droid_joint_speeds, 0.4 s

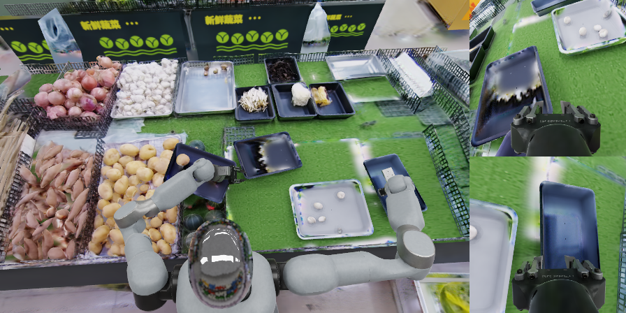R joints 33 6 -95 64 54 -37 -21, 420 -808 90, 33 -36 -87, 9 -91 41, 43. L joints 13 -61 39 -85 -12 25 42, 547 -109 94, 24 -67 -70, -93 5 -37, 35. Camera -128 -30 1363, 53 -2 -85, -6 -100 -1

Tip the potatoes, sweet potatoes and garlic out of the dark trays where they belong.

[0.00, 0.00, 0.00, 0.01, 0.00, 0.00, 0.01, 0.57, -0.04, 0.55, -0.19, -0.16, -0.06, -0.55, 0.65, 0.64]
